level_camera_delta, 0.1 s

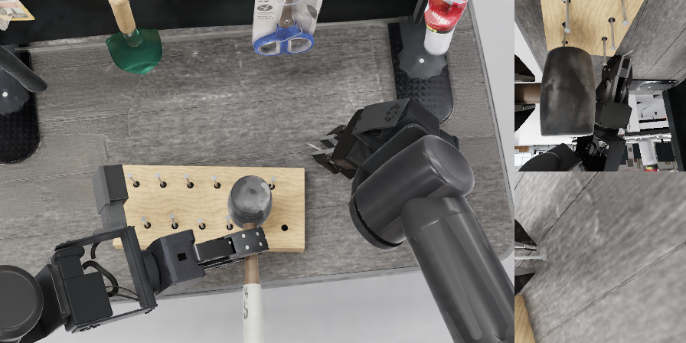R 98 1093 369, -41 88 22, -47 0 -88, 19. L -8 991 216, 89 35 31, 35 -94 4, 21. Camera 1112, 0 96 30, 100 0 0

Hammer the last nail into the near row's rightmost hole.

R501500500500501500481 L500498499500500500479
